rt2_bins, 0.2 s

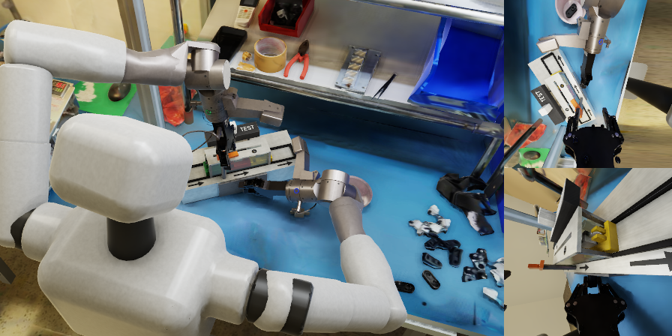R 434 -34 42, 7 90 -43, 30 -43 -85, 22. L 402 -5 201, 2 -13 -99, -99 -16 0, 56. Camera -310 -292 1108, 60 19 -78, 31 -95 0

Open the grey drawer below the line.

0 127 128 128 128 129 127 210 128 128 128 128 128 128 51
